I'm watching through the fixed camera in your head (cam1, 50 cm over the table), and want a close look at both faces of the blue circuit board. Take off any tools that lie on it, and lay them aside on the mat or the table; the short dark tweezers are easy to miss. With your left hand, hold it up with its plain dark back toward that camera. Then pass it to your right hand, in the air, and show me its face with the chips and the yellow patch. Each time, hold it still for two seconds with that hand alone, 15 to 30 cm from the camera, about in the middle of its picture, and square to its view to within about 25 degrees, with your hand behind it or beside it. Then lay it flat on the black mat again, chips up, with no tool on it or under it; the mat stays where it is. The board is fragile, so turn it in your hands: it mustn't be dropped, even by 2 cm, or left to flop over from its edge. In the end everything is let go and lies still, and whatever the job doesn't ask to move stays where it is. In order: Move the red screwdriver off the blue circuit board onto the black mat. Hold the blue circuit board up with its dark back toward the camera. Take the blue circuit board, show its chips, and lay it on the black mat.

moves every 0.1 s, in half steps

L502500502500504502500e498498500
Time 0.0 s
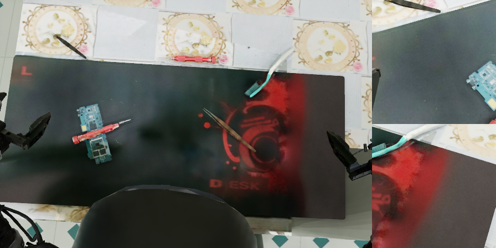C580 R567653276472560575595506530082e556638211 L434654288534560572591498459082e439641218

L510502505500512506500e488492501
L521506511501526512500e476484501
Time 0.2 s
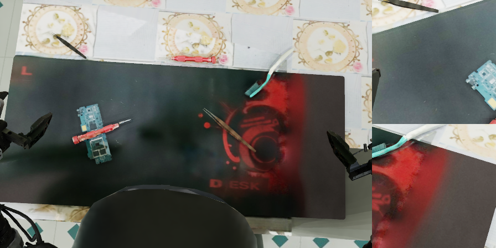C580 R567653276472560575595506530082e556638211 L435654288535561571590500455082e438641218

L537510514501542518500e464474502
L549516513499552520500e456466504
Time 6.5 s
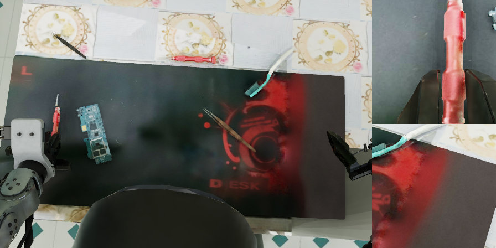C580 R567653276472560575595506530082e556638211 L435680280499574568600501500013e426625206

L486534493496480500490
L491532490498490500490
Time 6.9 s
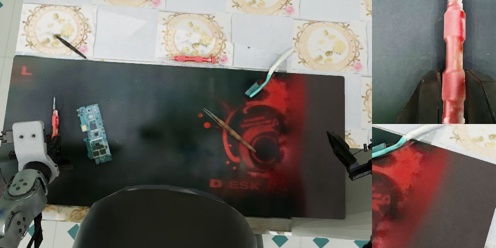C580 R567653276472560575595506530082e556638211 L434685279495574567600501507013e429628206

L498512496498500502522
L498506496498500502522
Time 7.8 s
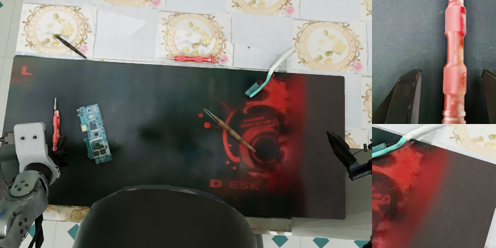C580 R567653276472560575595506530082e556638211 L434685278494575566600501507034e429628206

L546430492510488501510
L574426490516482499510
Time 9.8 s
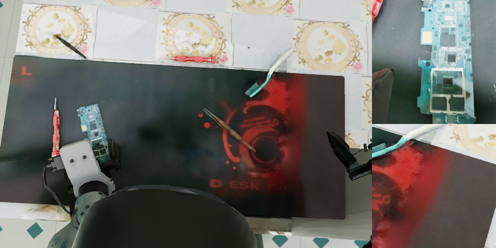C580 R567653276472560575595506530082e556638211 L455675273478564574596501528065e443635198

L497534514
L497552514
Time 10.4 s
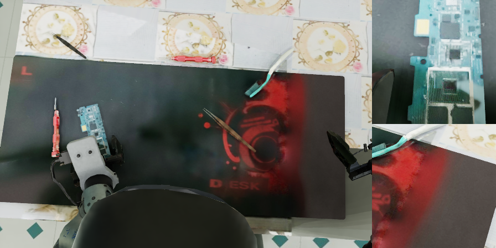C580 R567653276472560575595506530082e556638211 L454685276477564574596501529065e445638201

L500522500500500500495
L500512500
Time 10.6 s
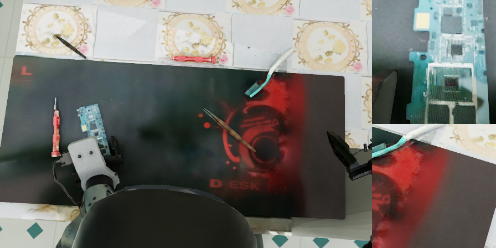C580 R567653276472560575595506530082e556638211 L454686276477564574596500529061e446638201

L500508500
L500506500
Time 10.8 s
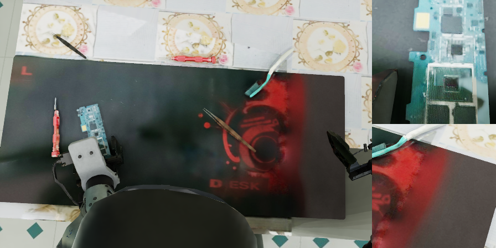C580 R567653276472560575595506530082e556638211 L454686276477563574596500529061e446638201

L500506500
L500506500
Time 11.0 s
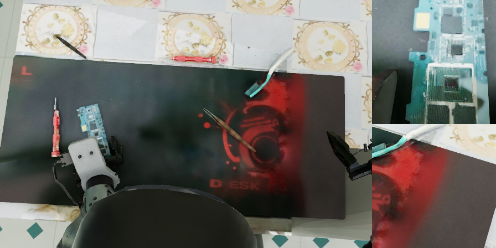C580 R567653276472560575595506530082e556638211 L454686276477563574596500529061e446638201

L502506500
L502506498
L502506498
L502506498498502500495
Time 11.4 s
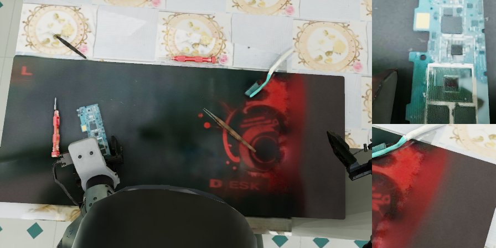C580 R567653276472560575595506530082e556638211 L454686276477563574596501530060e446638201

L502506498498502500495
L502506500498502500490
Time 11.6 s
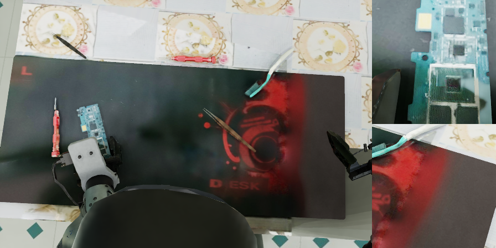C580 R567653276472560575595506530082e556638211 L454686276476563574595501530056e446639201

L504504500498502500490
L502504498498502500490
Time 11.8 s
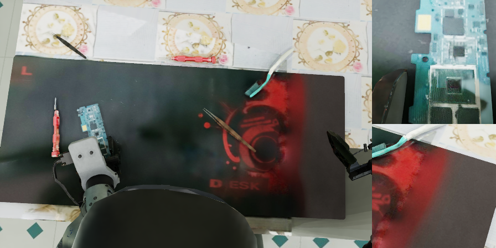C580 R567653276472560575595506530082e556638211 L454686276477563574596501529049e446639201

L502504498498502500490
L500504498498500500490
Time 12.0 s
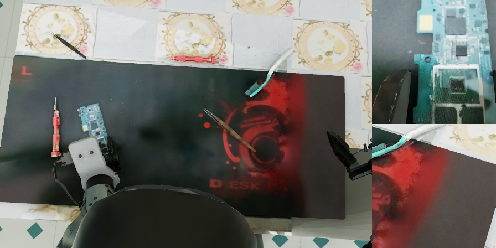C580 R567653276472560575595506530082e556638211 L454686276477563574596501529045e446639201

L500504498498500500490
L500504498498500500495
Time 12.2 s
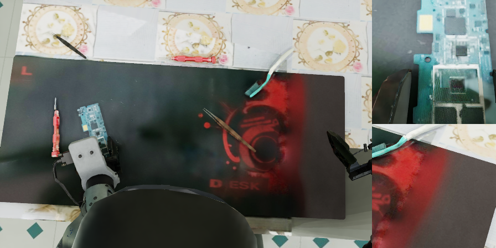C580 R567653276472560575595506530082e556638211 L454686276477563574596501529045e446639201

L502504496498500500495
L502504498498500500495
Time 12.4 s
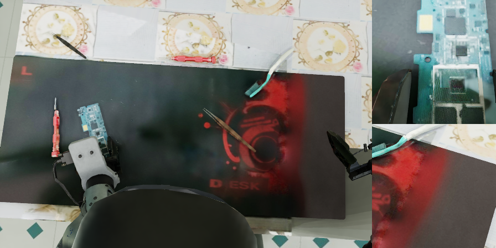C580 R567653276472560575595506530082e556638211 L454686276477563574596501529045e446639201

L500504498498500500505
L500504498
L500504498
L500504498
L500504498
L500504498
L502504496
R494498504501498490500 L504490500500506504500
R490496509505494480500 L506474502503510510500
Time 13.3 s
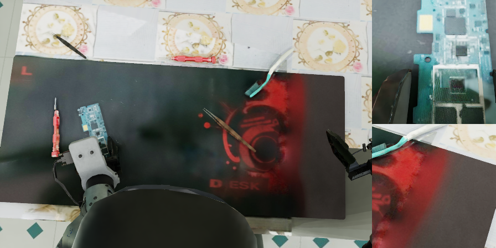C580 R567652276473560575595506530082e556639211 L454686276477563574596501529045e446639201

R483494511508490468500 L510456507511520525500
R479494513510488459500e499496478 L511444515520524535500
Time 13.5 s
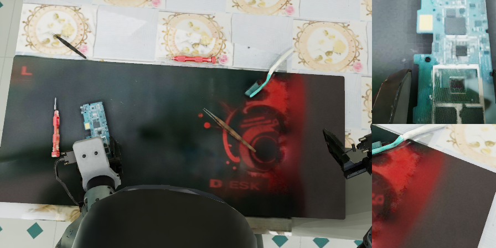C580 R565652277476561575594497533082e555639210 L455684276478561576597506523045e445638201

R475492515514486453500e497496474 L515442517522532545500
R469488520517482449500 L519440517525536551500
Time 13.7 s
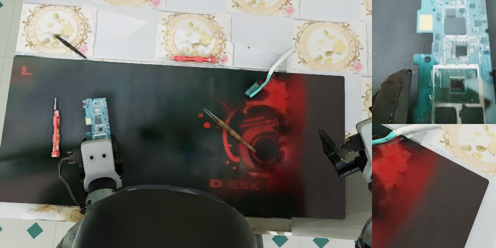C580 R564652278482562576592483535082e555638207 L457680277478554581597517515045e443637201

R465484522523478449500 L523438519529540555500
R469484518525480447500 L525440517529540557500
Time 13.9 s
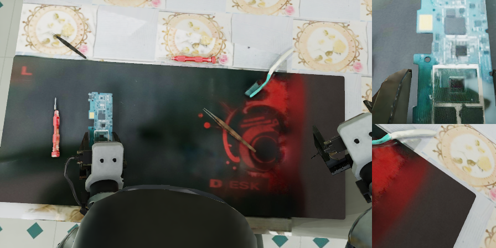C580 R561652280488559580584464540082e553638204 L460674279481542589593536502045e440636203

R467484516527478448500 L525442513531538556500
R467482514529478448500 L527440511531536556500
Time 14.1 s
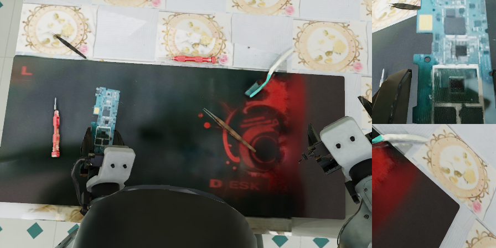C580 R559651281491554584575448541082e552638201 L462669280486532594585552495045e438636205

R465480512534476452500 L526440509531536556500
R464480510536474454500 L528440506531536558500
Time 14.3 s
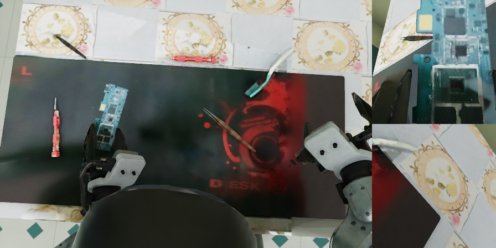C580 R557650282493547588564434540082e551637198 L465665280491523597574567491045e436635206

R462480508536472456500 L530438504533534556500
R464480506536470458500 L532438502535534556500
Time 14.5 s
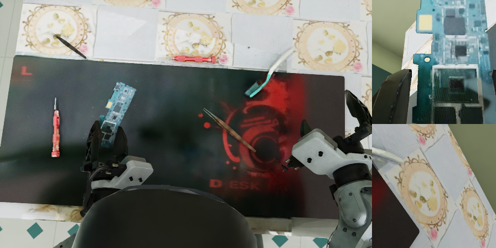C580 R555648282492538592551423537082e551636195 L468661280499514599560579490045e434635208

R464480502538470460495 L532434498537532554500
R464482500538468462495 L534434496537530554500
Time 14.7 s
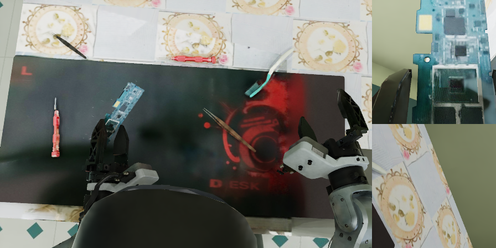C580 R553646283488529595538413531079e552634194 L471656280507504600545589493045e432634210

R464482496538466466500 L536430492539528554500
R464482494536464468500 L538428490543526552500
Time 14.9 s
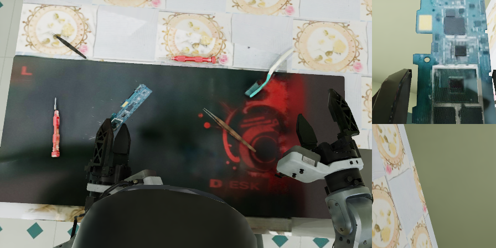C580 R550644283480519596525406524077e554633193 L474651279515496599529596500045e431633212

R465480490537464472500 L537426488547524550500
R469480488537464472500 L539426486549524547500
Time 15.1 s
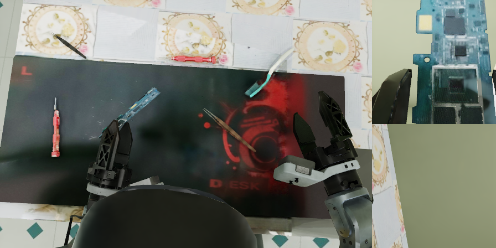C580 R547643283471511595515402515077e556632194 L477646278523486596515598510045e430633213

R471480486537464474500 L541426482552522543500
R471478486537462476500 L541426478554520539500
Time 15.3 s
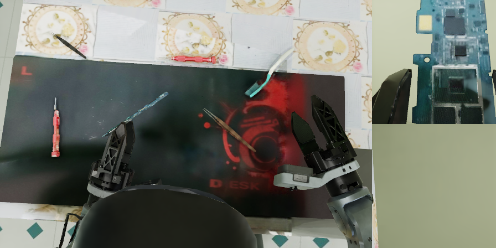C580 R545641282463504593507401508077e558631194 L480642277529479593506598520045e430633215

R473478485535460478495 L541430476560518537500
R475478483533458478495 L541432476564518535500
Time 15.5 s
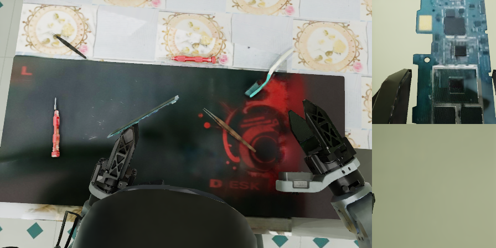C580 R542638281449496586498400494074e562630197 L484635274539465585495591540045e430633217

R477476481531458480500 L539438476566518531500
R477476479531458480500 L537442478568520526500
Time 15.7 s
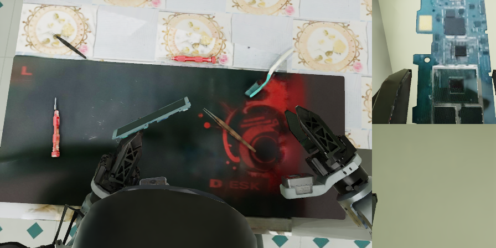C580 R539636280437491577493402484073e565629201 L488630273546453575490582557045e430634219

R477474479529458480500 L535450480569520522500
R477472479527456481500 L531454482571522522500
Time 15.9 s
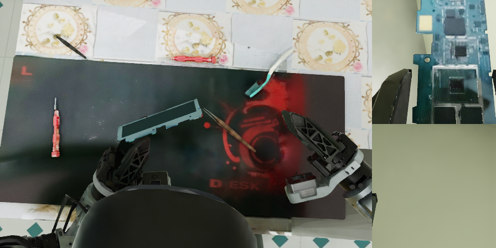C580 R536633279426489567490404473073e568627204 L491626271554442562489568573045e430635223

R479472477525456481500 L529462484573522520500
R479472477523454483500 L527466487573524520500
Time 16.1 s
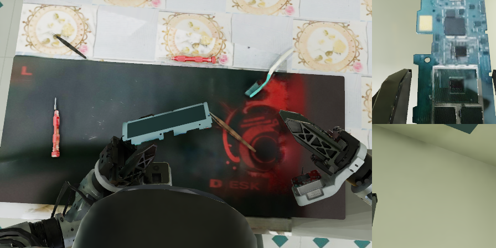C580 R535631277419489558489407466073e570625207 L493623270559436549490554583045e431635226

R479470477521454483500 L524472491573524518500
R479470477519456483500 L522476493571524518500
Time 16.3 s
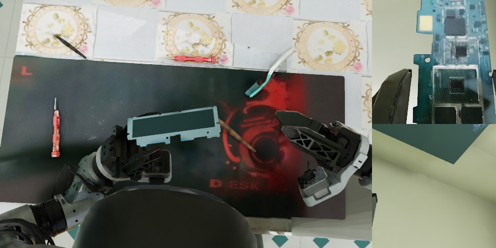C580 R532627275409490541489411456073e573622212 L495620269567430525495529595045e432635232

R481470479515460483500 L520482499567522518500
R483472481513464485500 L516488501565522519500e514488569
